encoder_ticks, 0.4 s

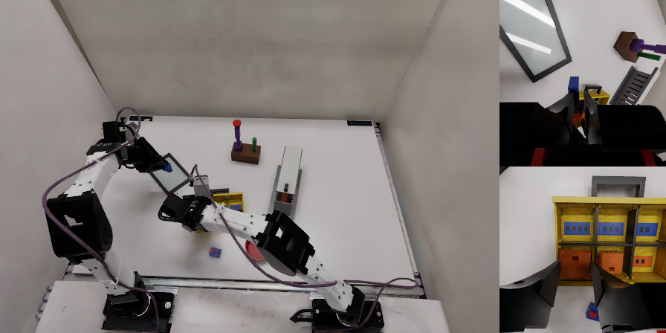R joints 66 136 114 -46 32 53, 277 151 56, 63 7 -78, 11 -99 0, 41. L joints 11 101 78 -34 24 -30, 422 296 149, 57 -31 -76, 37 -73 57, 14. Camera -127 -36 968, 56 3 -83, 4 -100 -1
2798,3596,3348,1528,2414,2653,41,2171,3198,2933,1660,2326,1705,14

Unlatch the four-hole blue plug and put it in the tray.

2801,3596,3338,1539,2416,2649,0,2171,3198,2933,1658,2326,1705,0
